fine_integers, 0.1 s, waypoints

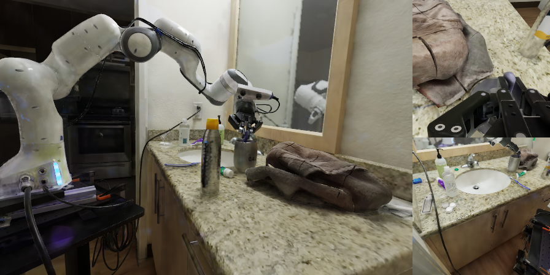R 441 -504 135, -71 -41 -57, -59 79 16, 14. Camera -213 -811 219, 80 58 -14, 59 -80 4
44143,-50432,13488,7696,-20433,1857,1355

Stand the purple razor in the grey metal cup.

44269,-50357,12741,7491,-20857,2055,73
